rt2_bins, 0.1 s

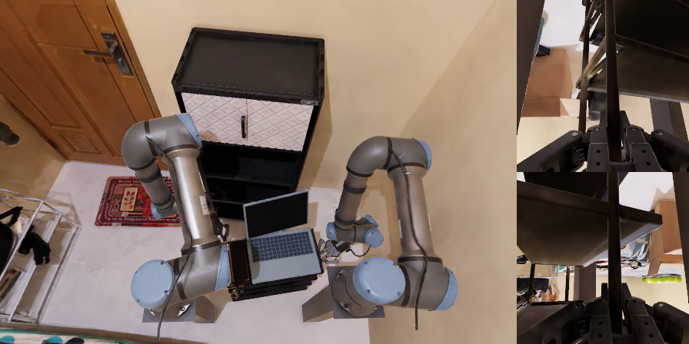R 182 -257 517, -45 79 -42, -87 -49 0, 15. L 250 169 533, -70 -43 -57, 52 -85 0, 15. Camera -137 40 1870, 51 -3 -86, -2 -100 2

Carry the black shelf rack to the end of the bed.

0 126 132 128 128 129 126 254 129 132 128 128 128 126 255
